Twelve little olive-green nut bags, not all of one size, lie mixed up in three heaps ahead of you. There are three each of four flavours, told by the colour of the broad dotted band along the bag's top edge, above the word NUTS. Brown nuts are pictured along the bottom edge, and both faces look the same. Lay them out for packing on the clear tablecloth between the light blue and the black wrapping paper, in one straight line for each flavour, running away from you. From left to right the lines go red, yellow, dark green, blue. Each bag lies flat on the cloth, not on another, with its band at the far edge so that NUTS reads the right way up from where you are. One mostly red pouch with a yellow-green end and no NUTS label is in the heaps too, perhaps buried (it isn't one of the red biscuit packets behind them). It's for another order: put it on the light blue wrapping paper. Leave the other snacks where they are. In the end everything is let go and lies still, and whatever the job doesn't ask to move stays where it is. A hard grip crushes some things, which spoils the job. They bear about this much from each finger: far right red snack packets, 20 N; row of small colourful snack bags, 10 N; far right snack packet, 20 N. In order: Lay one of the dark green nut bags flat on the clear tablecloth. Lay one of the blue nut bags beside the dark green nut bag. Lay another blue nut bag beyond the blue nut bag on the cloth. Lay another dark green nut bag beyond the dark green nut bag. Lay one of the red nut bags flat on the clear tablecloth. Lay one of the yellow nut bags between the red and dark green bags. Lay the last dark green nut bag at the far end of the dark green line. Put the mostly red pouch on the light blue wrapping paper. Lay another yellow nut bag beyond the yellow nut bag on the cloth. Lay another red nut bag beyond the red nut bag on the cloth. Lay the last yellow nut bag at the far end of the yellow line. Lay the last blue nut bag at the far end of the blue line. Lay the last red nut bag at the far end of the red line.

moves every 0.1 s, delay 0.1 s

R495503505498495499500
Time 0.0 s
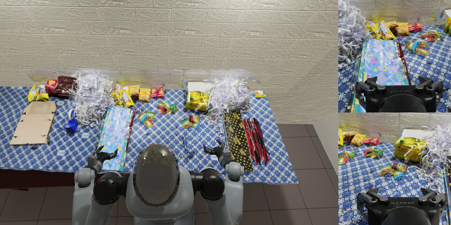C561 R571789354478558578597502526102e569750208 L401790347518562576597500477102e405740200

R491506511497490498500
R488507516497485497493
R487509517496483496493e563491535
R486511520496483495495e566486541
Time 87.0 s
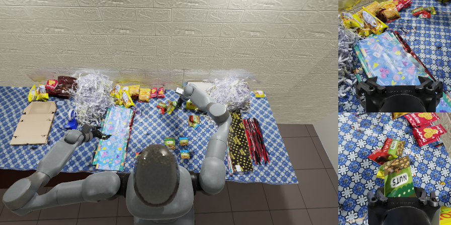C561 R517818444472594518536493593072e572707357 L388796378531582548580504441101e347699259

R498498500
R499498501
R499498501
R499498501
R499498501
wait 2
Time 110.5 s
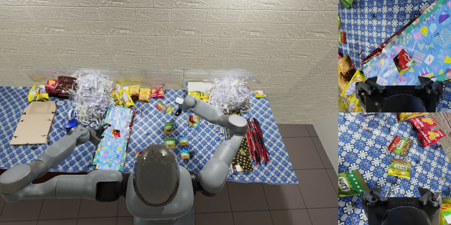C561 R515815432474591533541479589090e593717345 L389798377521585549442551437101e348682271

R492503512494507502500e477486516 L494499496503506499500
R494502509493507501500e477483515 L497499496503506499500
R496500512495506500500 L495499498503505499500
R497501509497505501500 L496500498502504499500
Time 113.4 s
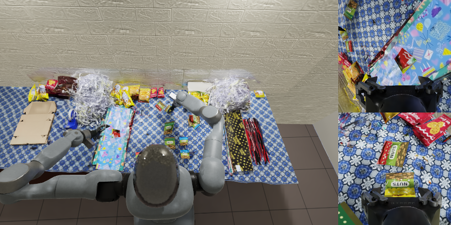C561 R503832443473593523558497581090e564715359 L387796376530580551436557449101e350677270

R499508501500501499492
R499504499499500500492
R501502499499500500492
R502501500500500500492
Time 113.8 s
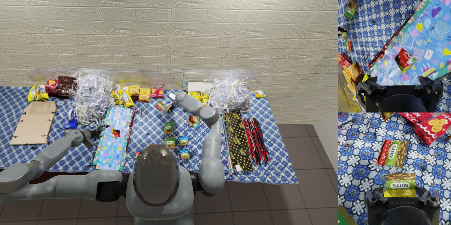C561 R503835443473594523559497581080e562717359 L387796376530580551436557449101e350677270

R500501499500500500492
R500501499500500500492
R501501499500500500492
R501501499500500500492
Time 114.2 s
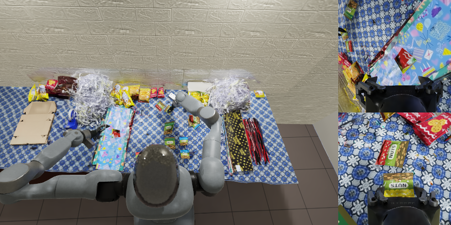C561 R502835443473593523558497581072e561717359 L387796376530580551436557449101e350677270

R502502499500500500492
R502502500500500500495
R503494498500500499506
R505487497
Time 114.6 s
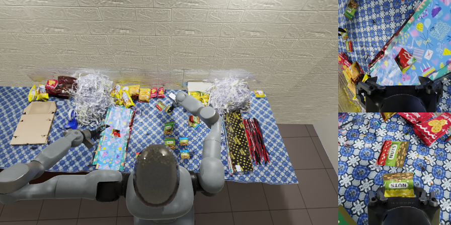C561 R503834443473593523558497581070e562716359 L387796376530580551436557449101e350677270

R504475498
R502467501e511472501
R499463501e508469501
R501464501
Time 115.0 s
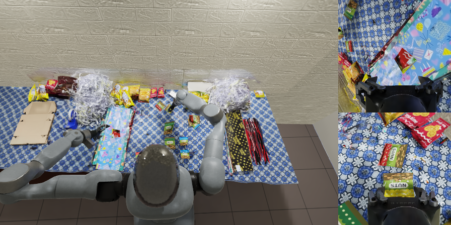C561 R503825442473594523559497581070e566710359 L387796376530580551436557449101e350677270

R501479501
R500492501
hold
hold
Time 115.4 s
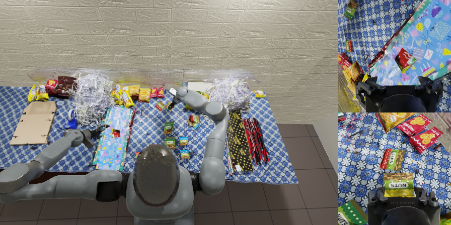C561 R504818442474594523558496581070e568703359 L387796376530580551436557449101e350677270

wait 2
R498497493500495499500
R495495487500489498500
R492495483500484496500
R491497480501482495500
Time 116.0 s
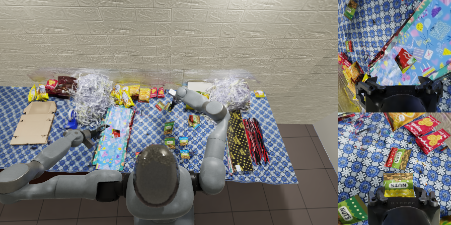C561 R503817439473594520550496587070e567701359 L387796376530580551436557449101e350677270

R487499476501481496500
R488500473500481496500e489483502
R488501473500481496500e488485502
R488501473500480496500
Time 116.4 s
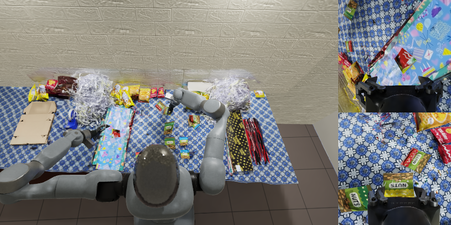C561 R498817429474596514525493597070e564696360 L387796376530580551436557449101e350677270

R488501472499481497500
R487501473500481497500
R487501473500480498500
R488501471499480498500e499501500
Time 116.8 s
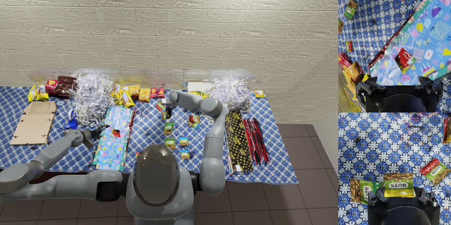C561 R493818418476597506497493600070e561692360 L387796376530580551436557449101e350677270

R489501473499481498500e502505500
R485501472499481500500
R486502472499481500500
R487502471499480499500
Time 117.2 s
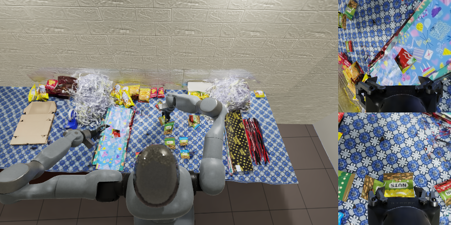C561 R488818407477597499470494595070e560692360 L387796376530580551436557449101e350677270

R488501472499480500500e500506501
R488501472499481500500e503510501
R485501472498482502500
R486501471498481502500
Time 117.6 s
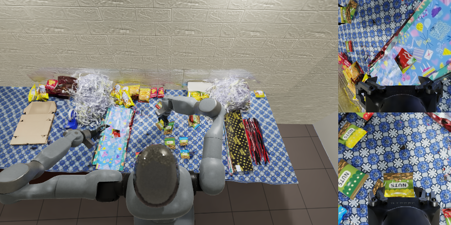C561 R483819396479597492445495583070e559693361 L387796376530580551436557449101e350677270

R487502472499480501500
R488502472499480501500e500513501
R488501472498481502500e503517501
R485501471497482504500
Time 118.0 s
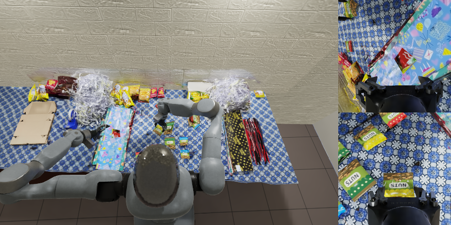C561 R479819385481597484424495564070e557695361 L387796376530580551436557449101e350677270

R488502474498481503500
R488503475498481503500e497515501
R490506478498481503500e500522500
R490508480497482504500
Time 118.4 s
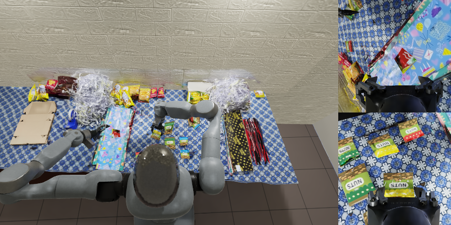C561 R474820375482596476409493541070e556700361 L387796376530580551436557449101e350677270

R493510486498482505500
R494511489498481505500
R496512492498482504500e497528498
R496513494498483504500e499533497
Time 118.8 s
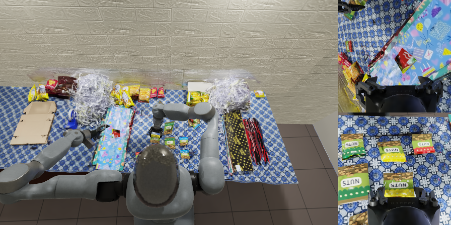C561 R472824369484594469402488515070e554706361 L387796376530580551436557449101e350677270

R494512495498491504500
R498511499499497502500
R498509498499498501500
R498506499e503517497
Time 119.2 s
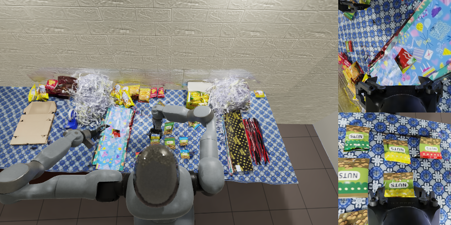C561 R472829367484592465401484504070e553715360 L387796376530580551436557449101e350677270

R498505499e504519496
R497505499
R500506500
R500506501
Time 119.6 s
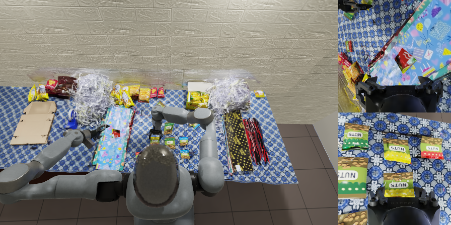C561 R471831367484592465401484503070e554720359 L387796376530580551436557449101e350677270

R500505500e503513496
R500504500500499500517e504514496
R498501498500500501517
R499500501500500501513
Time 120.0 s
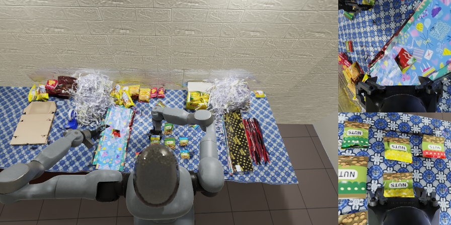C561 R471833367485592465401484502078e554724358 L387796376530580551436557449101e350677270

hold
hold
hold
hold
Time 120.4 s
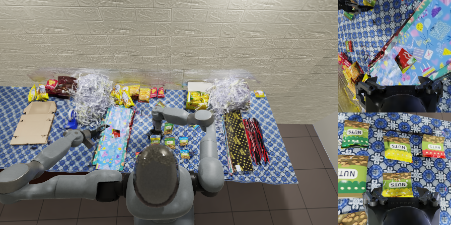C561 R471833367484592465401484502086e555724358 L387796376530580551436557449101e350677270

R500496501
R501492503
R502485506
R503481509
R509473507e515492500
R516467505e523489499
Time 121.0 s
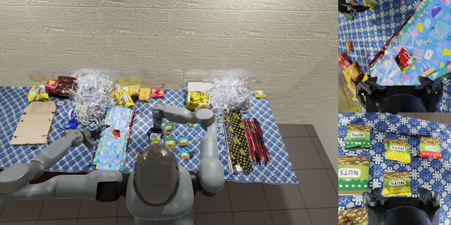C561 R473827369484592464401484502086e557721359 L387796376530580551436557449101e350677270

R523471504503502500500
R529478505506503500500
R532482503506503500500
R533486503507504500515
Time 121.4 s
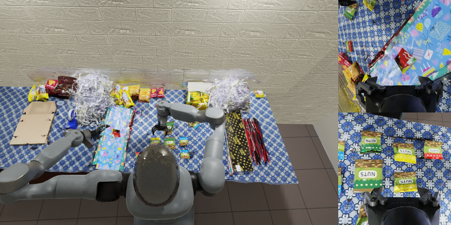C561 R483817370484594469401484505086e570716357 L387796376530580551436557449101e350677270

R534490503508505501515
R536492502507505501511
R523495501504503500500
R522495501504503500500
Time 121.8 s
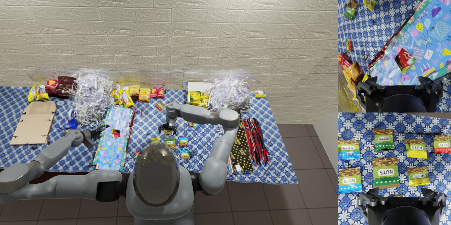C561 R496813372481596480402483510101e586711351 L387796376530580551436557449101e350677270

R529494502506504500500
R539494504507506500500
R523496501504503501500e525500483
R523496500504503501500e525502480
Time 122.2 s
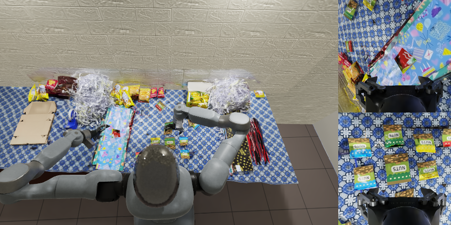C561 R507811373480597489403482515101e597709343 L387796376530580551436557449101e350677270

R528494502506504501500
R537494503507506501500
R522495501505504501500
R522495501504504501500
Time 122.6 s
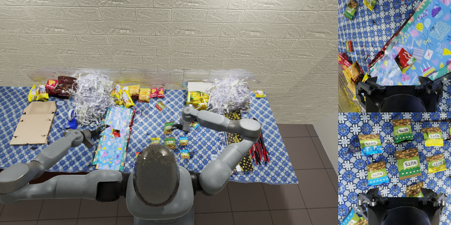C561 R518810374479598498404479519101e608709334 L387796376530580551436557449101e350677270

R528494503506504502500
R538494505507506502500e531501461
R523496500504504501500e518504475
R521496500503504501500
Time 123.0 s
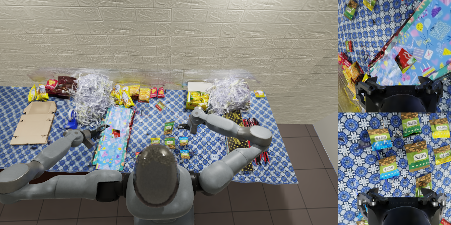C561 R529808376477597507406476523101e617708322 L387796376530580551436557449101e350677270

R528494503505505502500
R538494504506507502500
R523496500504504502500
R522496500504504502500
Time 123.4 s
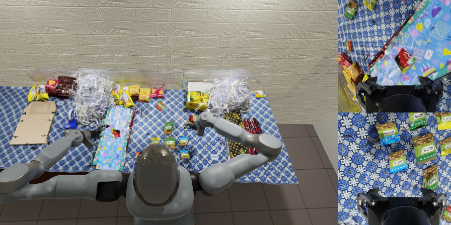C561 R540806377476596516408472528101e623707310 L387796376530580551436557449101e350677270

R529495503505505503500
R538494504505507503500
R523497501503504501500
R523496501503504502500
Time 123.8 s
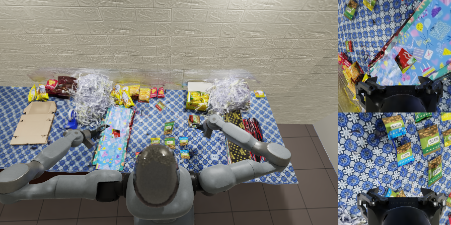C561 R551804378474593524411467532101e628705297 L387796376530580551436557449101e350677270

R528494503504505503500
R540494504505508503500
R523497502503505502500
R525498501502506503500
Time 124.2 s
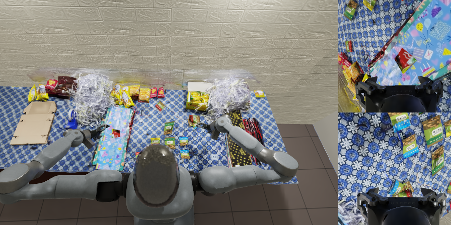C561 R562801379472591531415461536101e630703286 L387796376530580551436557449101e350677270

R529495503504507505500
R534496503503508503500
R528497502502508504500
R522497502503508506500
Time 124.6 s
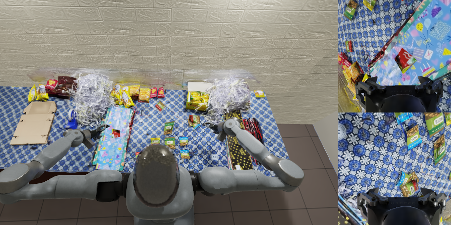C561 R572799380470587538421455542101e631702276 L387796376530580551436557449101e350677270

R522499501502508505500
R517500500501507504500
R514499501501507505500
R513499500501506505500
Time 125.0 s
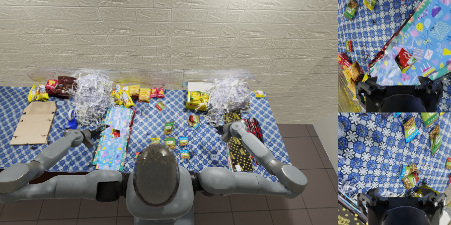C561 R578798381467583544429447547101e631701270 L387796376530580551436557449101e350677270

R511500500500505503500
R508501500500504502500
R506500500500503502500
R507501499500503503500
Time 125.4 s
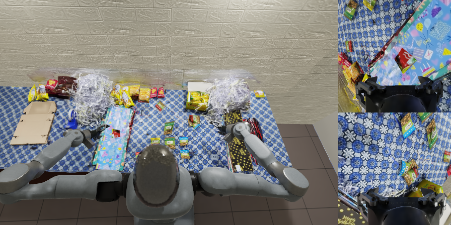C561 R582797382466581547435444551101e631700267 L387796376530580551436557449101e350677270

R507500499500503503500
R508501499499503502500
R505501499500502502500e500495500
R502501500e500495501
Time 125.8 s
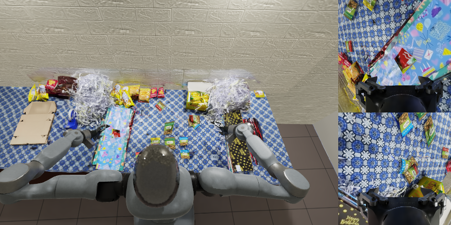C561 R584797382465580549439441553101e631700266 L387796376530580551436557449101e350677270

R502501499
hold
hold
hold
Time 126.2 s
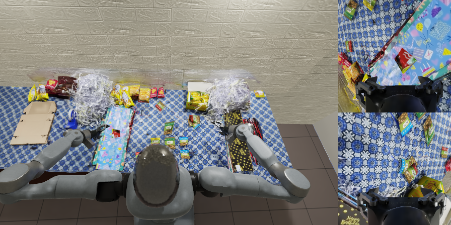C561 R584797382465580549440441553101e631699267 L387796376530580551436557449101e350677270

hold
R493505508498497497500
R486510516496493493500
R476511525496489493500
R476511529497489493500
R482509523498492494500
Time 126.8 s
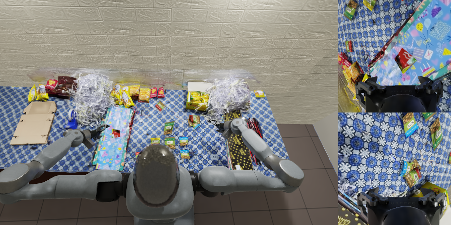C561 R580802388468585541430450550101e631703279 L387796376530580551436557449101e350677270

R481509523497492495500
R480511525496490494500
R479509525497491495500
R481509524497491495500
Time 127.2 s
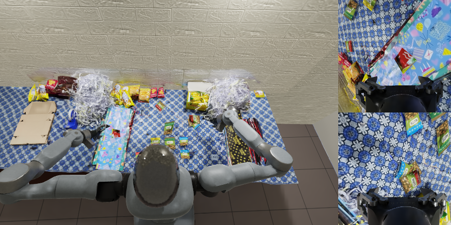C561 R572807396470590532420458543101e628708296 L387796376530580551436557449101e350677270

R481512526495489494500
R483509521497491496500
R485508519497491496500
R489510517495489494500
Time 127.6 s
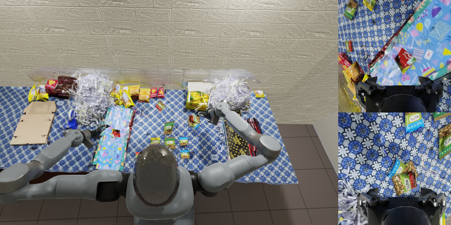C561 R566811404472593523412466534101e622712311 L387796376530580551436557449101e350677270

R487506516496491496500
R491504514496492496500
R494506512495491496500
R490504511497491497500
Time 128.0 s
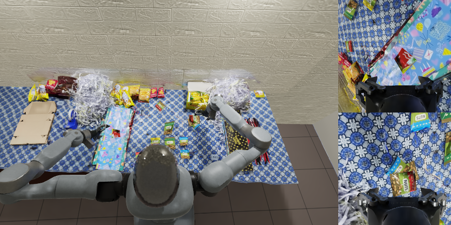C561 R561814409475596512407473524101e615711324 L387796376530580551436557449101e350677270

R500502510497491495500
R500502507496492495500
R504501509496492494500e444442541
R505500508497493495500e446456533
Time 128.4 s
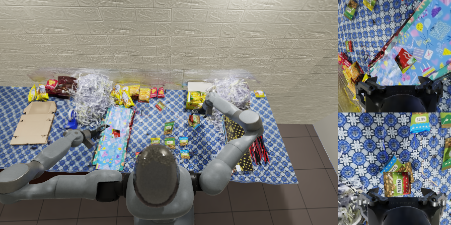C561 R557816412476597504404476514101e601692340 L387796376530580551436557449101e350677270

R509501507498494494500
R505501505498495496500
R502502504497494497500
R503501505498494497500e438489520
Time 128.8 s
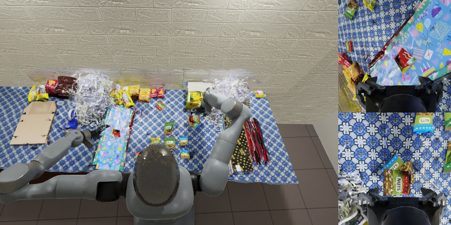C561 R557816414478598498403478508101e580680351 L387796376530580551436557449101e350677270

R507500505499496496500e466496509
R506500502
R503500500e502500499
Re505500499
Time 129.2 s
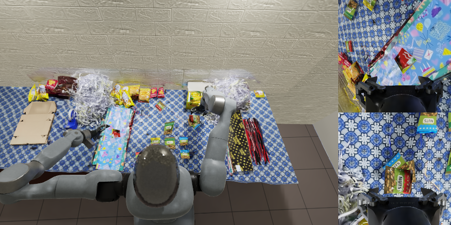C561 R558816415481598496402481504101e566678356 L387796376530580551436557449101e350677270

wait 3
R497512499
R495524498
R494531497
R493530499
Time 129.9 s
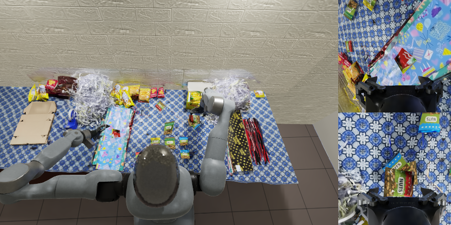C561 R557822414481598495402481504101e566682357 L387796376530580551436557449101e350677270

R494525501501500500495e504521503
R494521501501500500495e505518502
R496515501501500501495
R498512500500500500495
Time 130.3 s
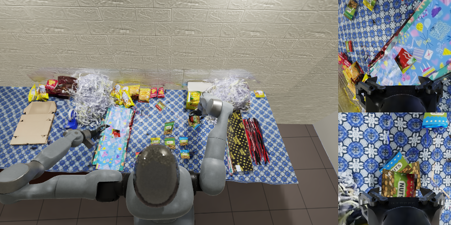C561 R555832414481598496402481504097e566689358 L387796376530580551436557449101e350677270

R499506501500500500495
R498502502500500500495
R498500502501500500495
R498500501501500500495
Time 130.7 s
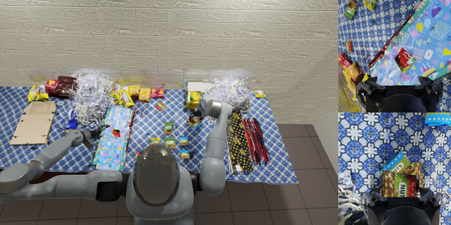C561 R555834414482598496402482504091e566692359 L387796376530580551436557449101e350677270

R498500500500500501495
R498500500500500501495
R499500500500500500495
R499500500500500500495
